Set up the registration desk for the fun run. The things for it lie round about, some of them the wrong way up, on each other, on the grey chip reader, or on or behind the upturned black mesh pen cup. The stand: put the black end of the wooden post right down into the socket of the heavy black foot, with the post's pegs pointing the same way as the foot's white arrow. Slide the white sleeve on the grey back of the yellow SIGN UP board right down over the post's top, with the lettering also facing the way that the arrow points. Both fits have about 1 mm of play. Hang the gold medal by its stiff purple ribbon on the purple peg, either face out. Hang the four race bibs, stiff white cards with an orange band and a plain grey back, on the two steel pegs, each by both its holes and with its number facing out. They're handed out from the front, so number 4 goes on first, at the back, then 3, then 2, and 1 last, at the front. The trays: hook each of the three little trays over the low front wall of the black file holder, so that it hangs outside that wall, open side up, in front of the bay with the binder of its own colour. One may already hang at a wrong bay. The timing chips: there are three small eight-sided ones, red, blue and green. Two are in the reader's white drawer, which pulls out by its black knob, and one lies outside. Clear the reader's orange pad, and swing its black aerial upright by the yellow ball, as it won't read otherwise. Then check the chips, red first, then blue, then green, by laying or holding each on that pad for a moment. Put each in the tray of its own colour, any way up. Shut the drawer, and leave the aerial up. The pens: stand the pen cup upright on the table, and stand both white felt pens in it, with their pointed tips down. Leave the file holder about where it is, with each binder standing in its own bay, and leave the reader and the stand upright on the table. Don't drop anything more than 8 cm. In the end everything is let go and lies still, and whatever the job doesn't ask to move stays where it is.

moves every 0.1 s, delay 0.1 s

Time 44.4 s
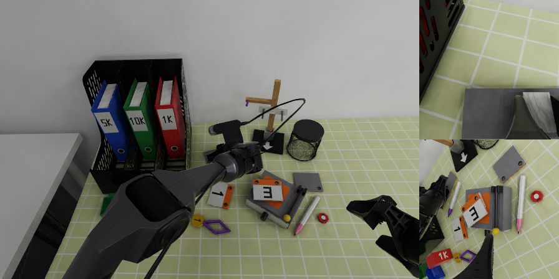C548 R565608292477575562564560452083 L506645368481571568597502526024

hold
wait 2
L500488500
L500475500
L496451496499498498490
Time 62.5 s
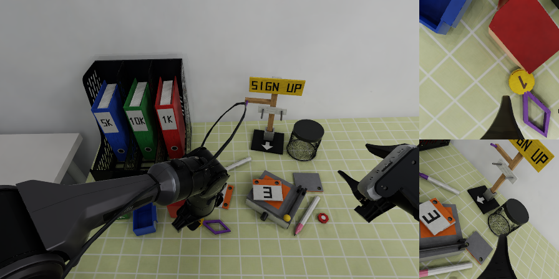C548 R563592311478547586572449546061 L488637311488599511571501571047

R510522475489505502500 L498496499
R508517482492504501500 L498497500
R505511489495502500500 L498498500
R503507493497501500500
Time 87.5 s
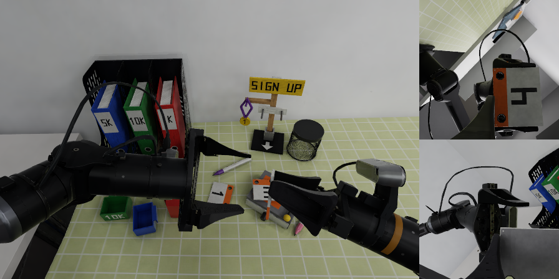C548 R519575295412489546526570566072 L509577296596528506517429568074

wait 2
L505502499
L511504499500500501500
L518507500
L523509502499499502500
L521509503
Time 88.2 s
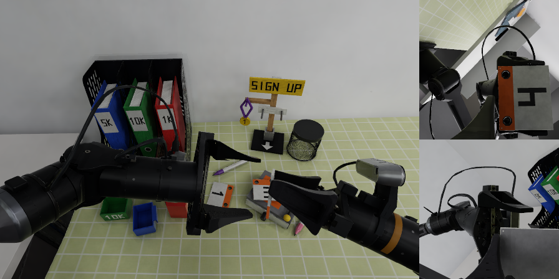C548 R519576295412489546526570566072 L514578295596529503519429568074

L518508504
L512506504500498502500
L508504504
L504502504
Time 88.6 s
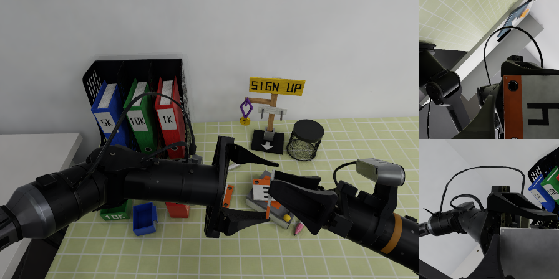C548 R519576295412489546526570566072 L520580295595530503520430569074

L501502503
L500502503
L499502503
L499502503
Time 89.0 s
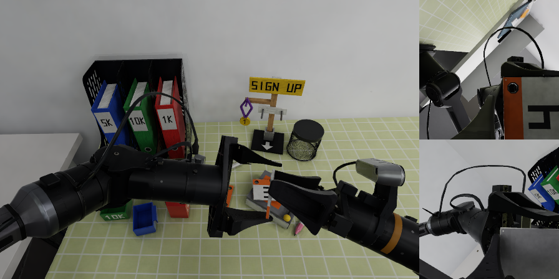C548 R519576295412489546526570566072 L521580295595530503520430568074

L499502503
L499502503
hold
hold
hold
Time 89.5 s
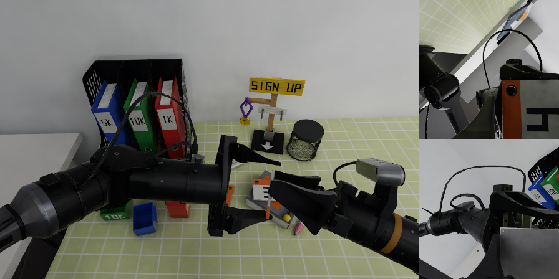C548 R519576295412489546526570566072 L520581295595531504519430569074

L500501500500500500495
L500501500500500500495
L500501500500500500491
L500500500500500500491
L500500500500500500491
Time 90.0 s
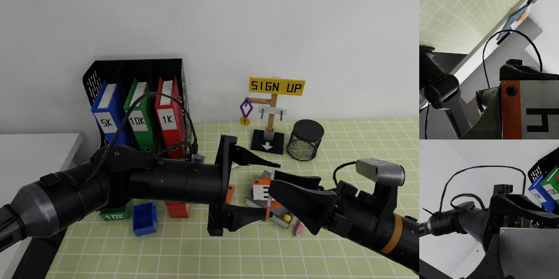C548 R519576295412489546526570566072 L520581295595531504519430569065

L500500500500500500491
L500500500500500500491
L500500500500500500491
L500500500500500500495
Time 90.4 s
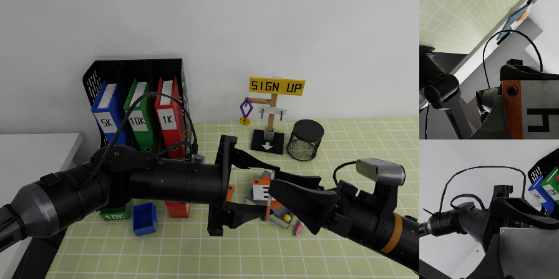C548 R519575295412489547526570566072 L520581296595531504519430569059

L500500500500500500495
L500500500500500500495
L500500500500500500506
hold
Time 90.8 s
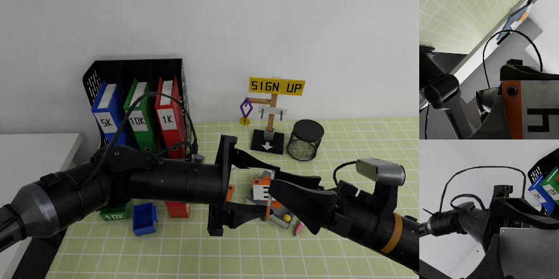C548 R519575295412489547526570566072 L520581296595531504519430569059

hold
R500500499500500500514
R500500499500500500512
R500500499500500500506
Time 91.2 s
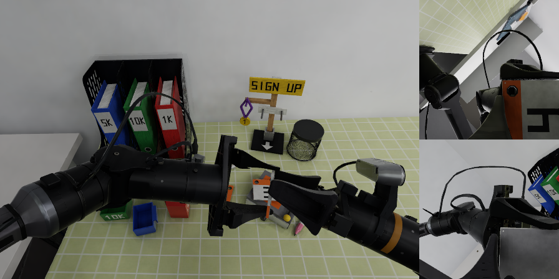C548 R519575295412489547526570566083 L520581296595531504519430569059

hold
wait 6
R512500496500502499500 L498495503506502501500
R523499493500503500500 L497490507512504501500
R531504494499507498500 L494482512523508502500
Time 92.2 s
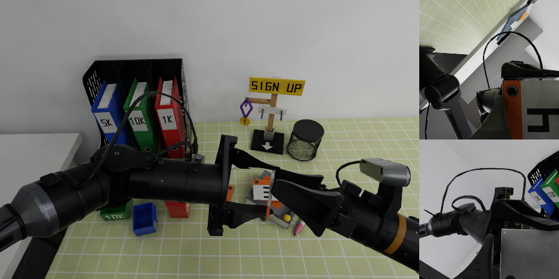C548 R521575295413488548527570566083 L520580296595531505520429567059

R533508496499510496500 L492475515531512503500
R536507512500518493500 L488476517537514506500
R540506527502525491500 L486479519540514509500
R548506540501533488500 L487491524540512513500
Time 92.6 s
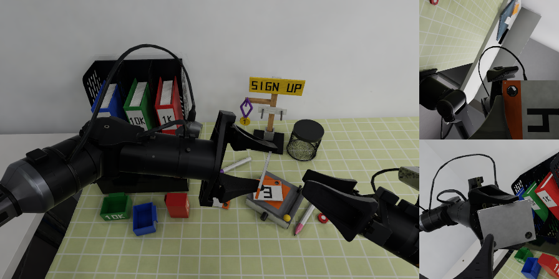C548 R532575296420491560540567563083 L518573302594533505529412538059

R556506547500539486500 L488501529540509516500
R565508544496541485500 L490511534539506519500
R571510538492541484500 L492516538539504520500
R569520523484537485500 L493519544540503521500
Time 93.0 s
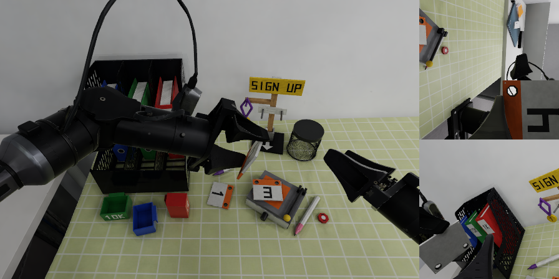C548 R550578310451502587571559538083 L515573310589545511545411494059

R567528511478535485500 L494519546540502522500
R555537495472528487500 L495517546540503522500
R544542483469521488500 L497514545540503522500
R528536477472513492500 L498510544539504522500
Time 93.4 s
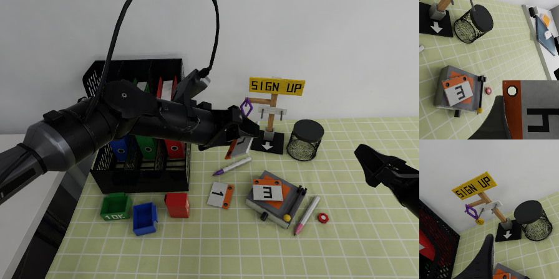C548 R571588312488531594586550495083 L513581325578556529563434458059

R516530476476506495500 L499507544539504522500
R505519481483501498500 L500505544539505523500
R501512486489499499500 L501504544539505523500
R502505493494500499500 L502504543539505524500
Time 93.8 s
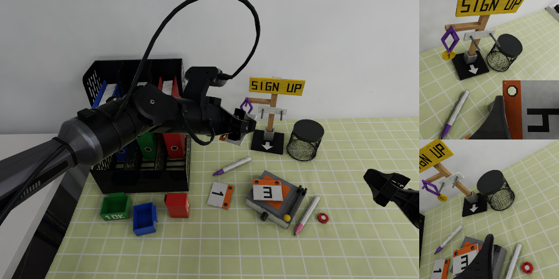C548 R575597305496553584587543477083 L513586338566557548571473434059

R502500497 L504505542539505524500
R502496500 L507505541539505524500
R502495501 L509506540539506523500
R502495501 L512508536538506523500
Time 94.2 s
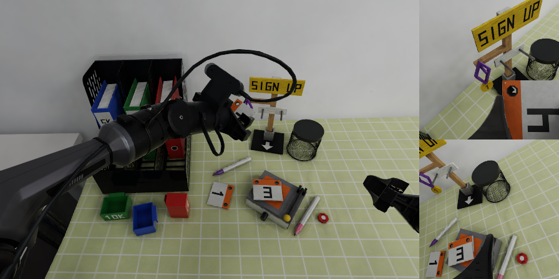C548 R576599303497557582588541475083 L515592351556551565566521428059

R502496501 L514510533538507524500
R502497501 L518513527538508523500
R501498501 L521515522539509523500
L526517514539511522500
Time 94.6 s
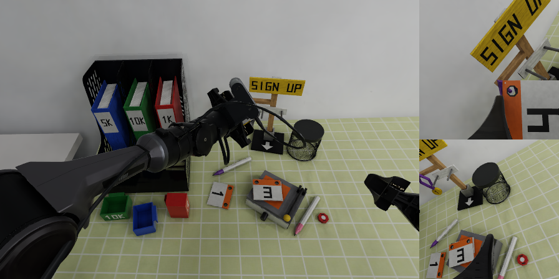C548 R576598303497557582588541475083 L519599362551536578547563439059

L529519506538512522500
L533521496538514520500
L535521488538515518500
L535520482535515515500
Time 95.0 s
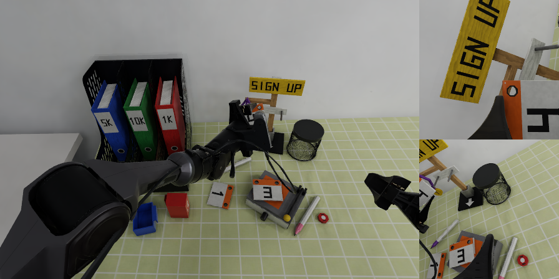C548 R576598303497556583588541475083 L528609364557517581521592466059

L533518479532515512500
L526511490524512508500
L520505502518509504500
L514497510511505501500
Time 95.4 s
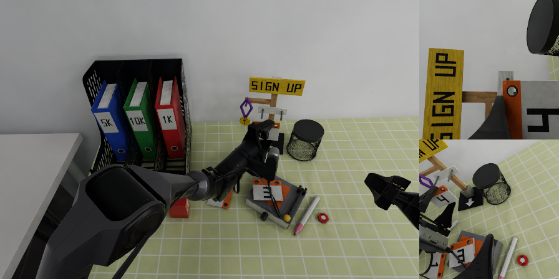C548 R576598303497556583588541475083 L537619360568503573503600493059

L508491513507503499500
L503489510504501498500
L501491506
L501493502
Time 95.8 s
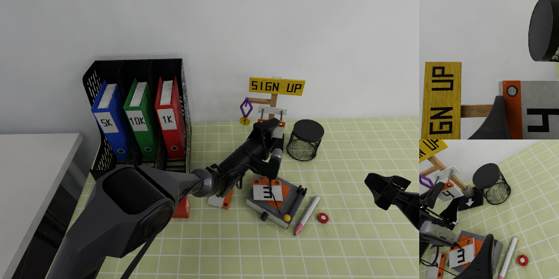C548 R576598303497556583588541475083 L540619363570498571502600500059

L500494501
L500494501
L500494501
L500494501
L500495501
L500496501
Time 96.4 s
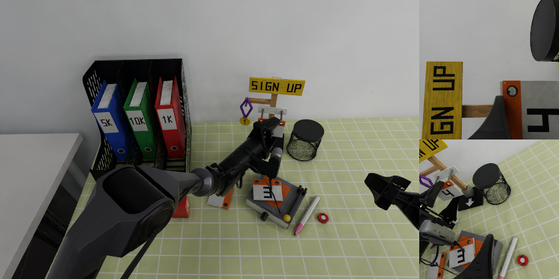C548 R576598303497556583588541475083 L540618363570498571502600500059

L500496500
L500497500
L500497500
L500498500
L500498500
L500498500
L500498500
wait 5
L500499501501500499500
L500499502503500499500
L500499502
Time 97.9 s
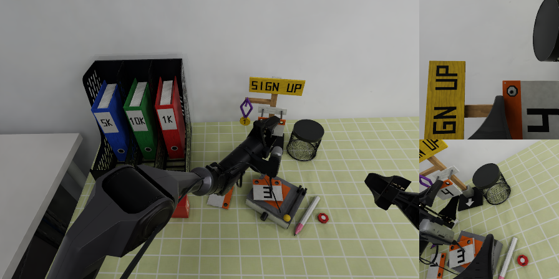C548 R576598303497556583588541475083 L540617364571497571504600501059

L499502501
L500506501
L500508500
L500508500
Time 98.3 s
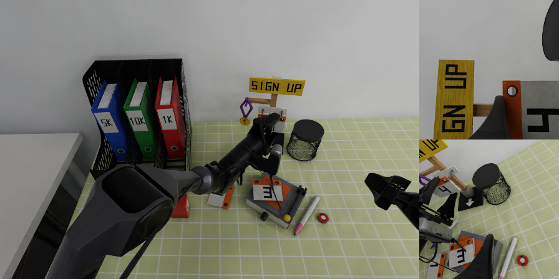C548 R576598303497556583588541475083 L540615364570494571505600503059

L500507500
L500505500
L500502500
hold
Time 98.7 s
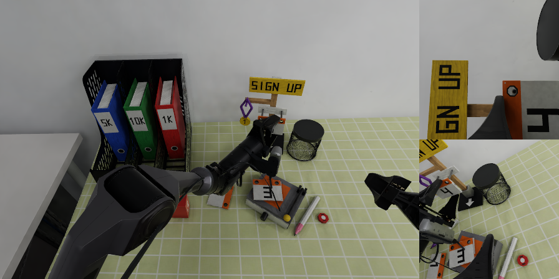C548 R576598303497556583588541475083 L540617364571495571504600503059

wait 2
L500500501
L500500502
L501501504
L501501505
L501502505
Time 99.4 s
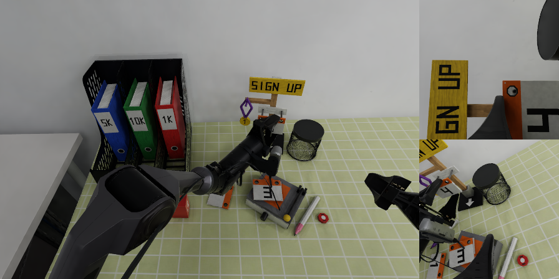C548 R576598303497556583588541475083 L541617365571494571504600504059

L501502504
L501503506
L502505509
L503506514
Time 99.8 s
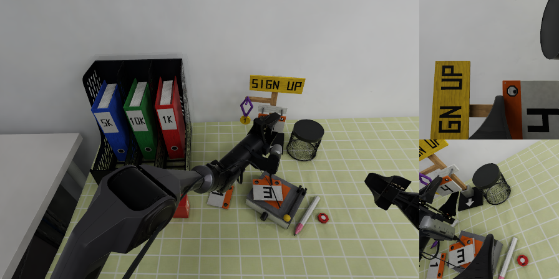C548 R576598303497556583588541475083 L541616366571493570505600505059

L504507518
L504506518
L504505516
L503505512
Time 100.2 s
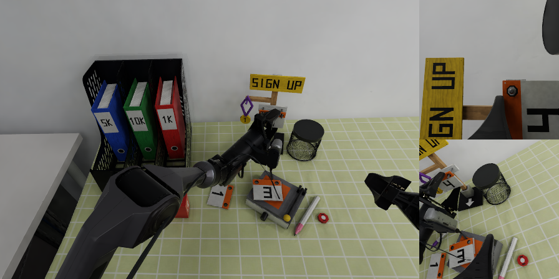C548 R576598303497556583588541475083 L542618372571493571504600505059

L502504509
L501504505
L501503503
L500503501
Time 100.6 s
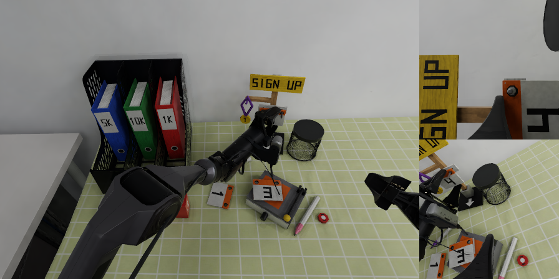C548 R576598303497556583588541475083 L543618374571494571504600505059

L500503501
L500503501
L500503501
L500502501
